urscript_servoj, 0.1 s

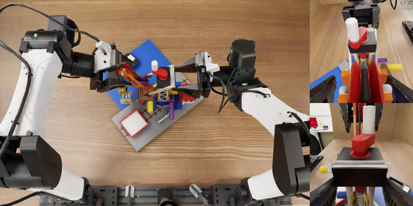R joints 9 96 48 22 -82 -25, 316 -32 221, -1 100 -7, 100 1 -2, 54. L joints -1 99 87 -76 62 90, 317 99 265, 2 -89 -46, -100 0 -4, 58. Camera 29 21 890, 31 1 -95, -1 -100 -1
servoj([0.1498, 1.6793, 0.8295, 0.3920, -1.4229, -0.4372]) # right
rq_move(102) # right
servoj([-0.0147, 1.7202, 1.5241, -1.3284, 1.0749, 1.5622]) # left
rq_move(92) # left

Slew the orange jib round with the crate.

rq_move(118) # right
servoj([-0.0247, 1.7126, 1.4922, -1.3056, 1.0737, 1.5270]) # left
rq_move(91) # left
